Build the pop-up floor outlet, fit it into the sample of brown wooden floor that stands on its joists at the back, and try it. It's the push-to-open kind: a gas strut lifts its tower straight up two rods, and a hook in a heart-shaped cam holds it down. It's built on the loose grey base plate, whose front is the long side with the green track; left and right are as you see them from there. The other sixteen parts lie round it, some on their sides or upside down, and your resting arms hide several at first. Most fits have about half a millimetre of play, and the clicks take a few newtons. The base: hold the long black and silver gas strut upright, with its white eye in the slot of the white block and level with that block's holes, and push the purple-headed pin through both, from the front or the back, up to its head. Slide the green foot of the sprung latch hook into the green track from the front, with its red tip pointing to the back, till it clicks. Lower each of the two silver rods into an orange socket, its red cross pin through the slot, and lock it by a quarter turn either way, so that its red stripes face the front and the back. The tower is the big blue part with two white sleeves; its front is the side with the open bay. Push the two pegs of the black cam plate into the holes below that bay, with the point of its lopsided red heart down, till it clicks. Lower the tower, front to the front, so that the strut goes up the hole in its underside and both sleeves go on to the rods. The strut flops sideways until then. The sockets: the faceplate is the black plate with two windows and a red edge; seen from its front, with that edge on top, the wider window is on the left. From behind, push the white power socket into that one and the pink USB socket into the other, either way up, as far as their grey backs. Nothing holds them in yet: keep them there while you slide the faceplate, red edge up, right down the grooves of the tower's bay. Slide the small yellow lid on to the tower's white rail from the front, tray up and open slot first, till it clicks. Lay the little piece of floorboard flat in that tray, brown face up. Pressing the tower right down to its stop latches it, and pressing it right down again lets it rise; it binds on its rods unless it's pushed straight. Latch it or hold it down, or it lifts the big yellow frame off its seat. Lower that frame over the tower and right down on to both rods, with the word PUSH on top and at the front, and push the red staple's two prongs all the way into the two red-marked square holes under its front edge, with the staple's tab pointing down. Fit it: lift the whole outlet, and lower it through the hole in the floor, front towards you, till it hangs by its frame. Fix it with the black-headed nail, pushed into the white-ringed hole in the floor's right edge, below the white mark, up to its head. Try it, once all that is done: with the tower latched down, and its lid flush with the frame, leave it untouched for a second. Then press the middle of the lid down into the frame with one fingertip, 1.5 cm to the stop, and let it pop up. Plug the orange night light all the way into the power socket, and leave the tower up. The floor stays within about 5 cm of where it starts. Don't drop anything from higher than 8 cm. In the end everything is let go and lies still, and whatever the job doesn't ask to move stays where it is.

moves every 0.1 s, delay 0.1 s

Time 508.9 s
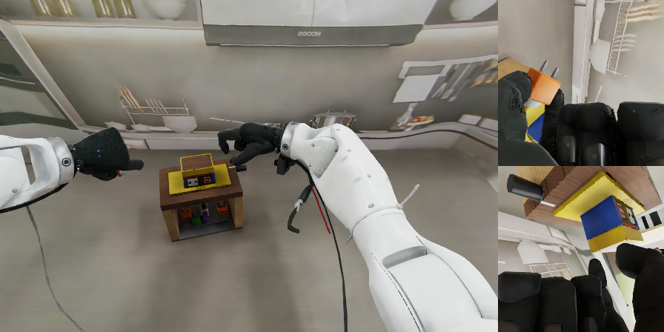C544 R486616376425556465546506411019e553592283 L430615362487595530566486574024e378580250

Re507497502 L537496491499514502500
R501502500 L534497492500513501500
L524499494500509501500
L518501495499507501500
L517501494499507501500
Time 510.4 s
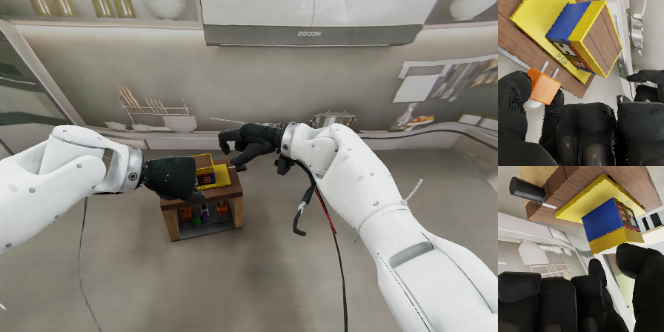C544 R486616376426557465546505411019e556591284 L465626353490597524595502533024e389582267

L513507501499504501500e506494511
L505504506e503492509
L499501510
L498501511
L501501508500501499500
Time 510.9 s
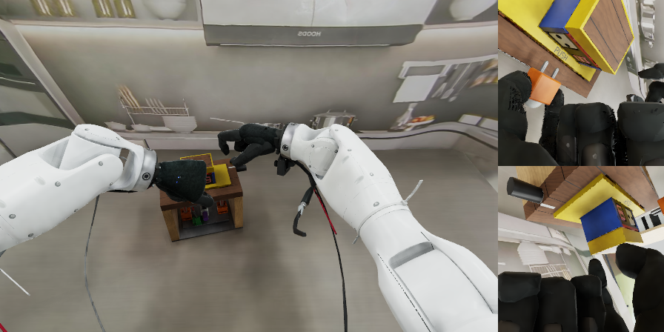C544 R486616376425557465546505411019e556591284 L467629356490597523596503529024e392581271

L501501507
L500501508
Re505496502 L500501508
Re505496502 L501500506e502493506
R500503500 L501499503e500493505
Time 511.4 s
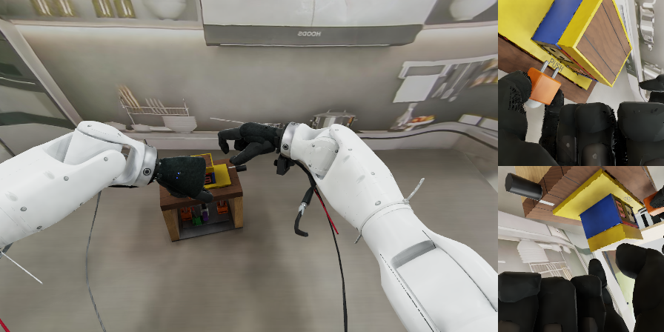C544 R486616376425557465546506411019e557590284 L467630359491597523596502529024e393580273

L499498502
L499499501
hold
hold
hold
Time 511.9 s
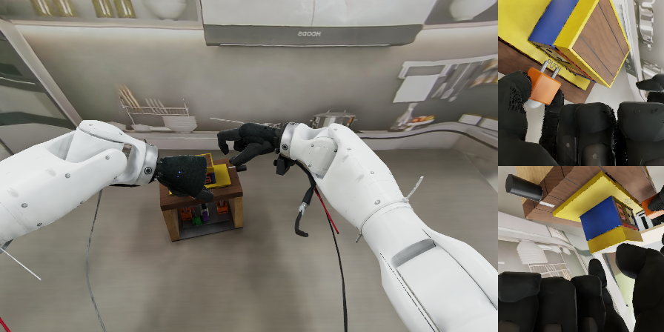C544 R486616376425557465546506412019e557590284 L467630359490597523596503529024e393579274

hold
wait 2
L499501501
L499503502
L499503503
L500503503
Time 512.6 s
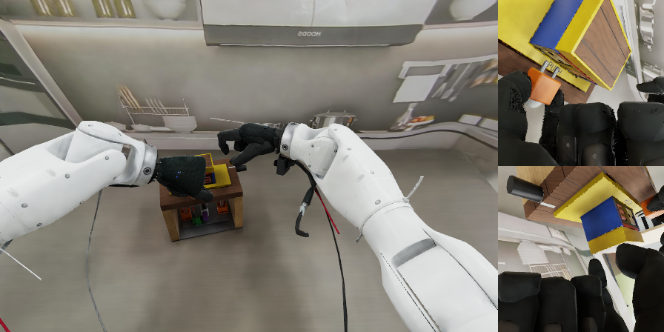C544 R486616376425557465546506411019e557590284 L466631360490597523596503529024e393579274

L501501503
L501500502
hold
hold
hold
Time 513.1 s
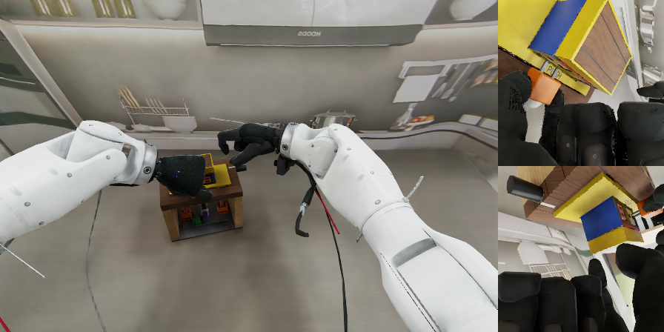C544 R486616376425557465546506411019e557590284 L466631361491597523596502529024e394579275

hold
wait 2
L499500501
L499500502
L499500503
L499500503
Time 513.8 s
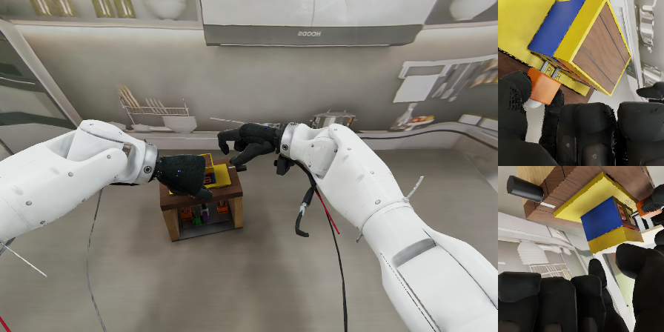C544 R486616376425557465546506411019e557590284 L466631361491597523596503529024e394579275

L499500504
L499500504
L499500504
L499500503
hold
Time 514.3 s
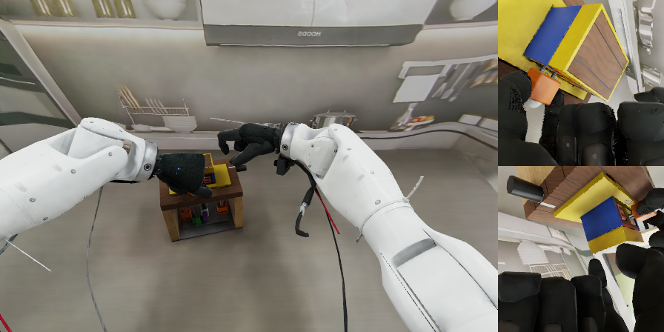C544 R486616376425557465546506411019e557590284 L465631363491597523596502529024e395579276

hold
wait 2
L499500502
L499500504
L499500504
L499500503
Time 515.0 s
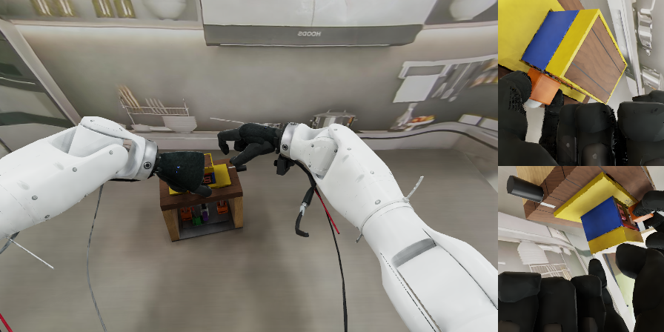C544 R486616376425557465546506411019e557590284 L465631364491597523596502529024e396578277

L499500503
L499500503
L499500502
L499500502
L499500502
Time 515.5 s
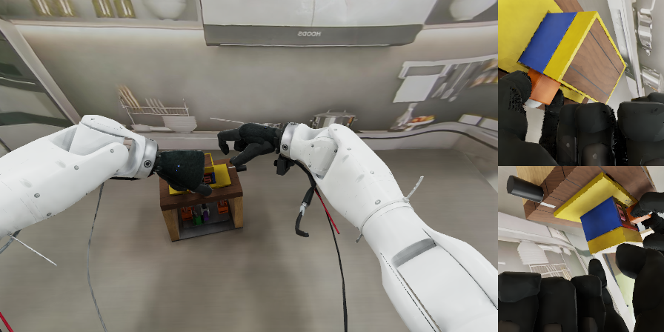C544 R486616376425557465546506411019e557590284 L465631365491597523596502528024e396578277

L499500502
L499500502
L499500502
L498500501
L498500501
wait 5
L499500501500500501515
L499500501500500501515
L500500500499500500508
L502500498
L503500498
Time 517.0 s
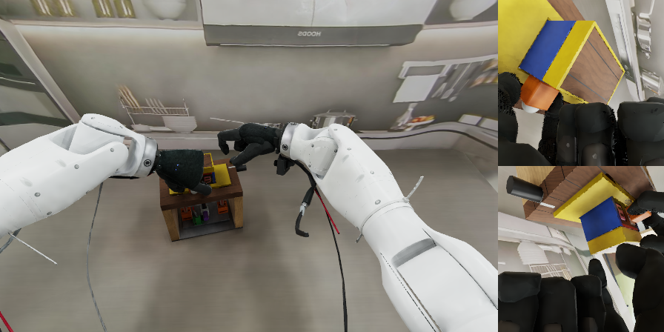C544 R486616376425557465546506411019e557590284 L464631365490597523596503529035e396578278

L503500498
L502500499
hold
hold
hold
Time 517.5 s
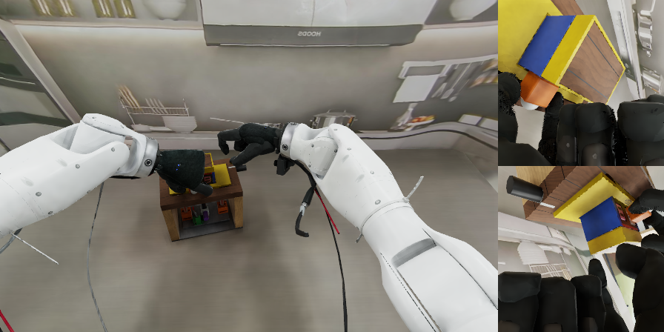C544 R486616376425557465546506411019e558590284 L465631365490597523596503528035e396578277

hold
R507494490500500500540 L502494487500500500540
R514488480500500500540 L504488474500500499540
R518485475500500500540 L495485470501501499537
R516485474500500500538 L484486472501500500522
